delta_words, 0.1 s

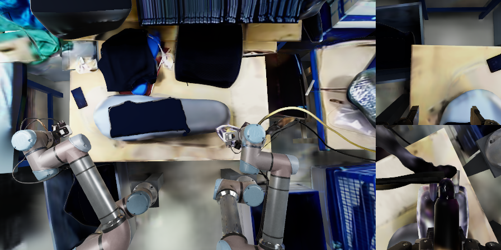R 259 1247 36, -1 100 0, -42 0 -91, 31. L -586 1191 13, 0 100 1, -2 -1 100, 70. Camera 1543, 0 100 7, 100 0 0

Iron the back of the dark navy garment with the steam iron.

R left 103 down 11 away 52 tipaway 1 ccw 3 close 31 L right 0 tipaway 0 open 1
